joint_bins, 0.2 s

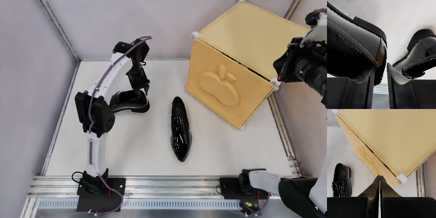R joints 4 72 124 -74 0 0, 255 -285 479, 93 7 -37, 8 -100 1, 0. L joints -22 125 127 -86 -1 -42, 381 131 160, 12 -4 -99, 34 -94 8, 17. Camera -114 16 859, 51 3 -86, 1 -100 -3

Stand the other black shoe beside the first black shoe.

128 128 128 128 128 128 0 124 127 126 124 127 95 0
